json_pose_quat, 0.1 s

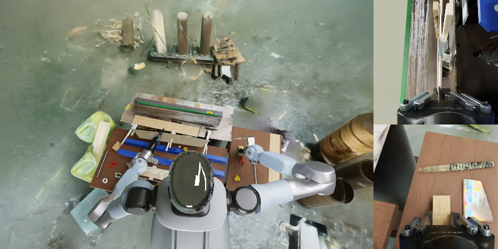R 406 -357 445, 38 1 -93, 3 -100 0, 32. L 504 206 554, 90 -43 -1, 0 0 -100, 3. Camera -101 0 1794, 46 3 -88, 4 -100 -2
{"right": {"position": [0.406, -0.357, 0.445], "rotation": [0.004, -0.981, -0.014, -0.191], "gripper": 0.032}, "left": {"position": [0.504, 0.206, 0.554], "rotation": [0.375, -0.377, 0.601, -0.597], "gripper": 0.003}}

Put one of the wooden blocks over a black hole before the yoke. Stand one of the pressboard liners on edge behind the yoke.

{"right": {"position": [0.406, -0.358, 0.464], "gripper": 0.000}, "left": {"position": [0.500, 0.206, 0.580], "rotation": [0.375, -0.376, 0.601, -0.597], "gripper": 0.000}}
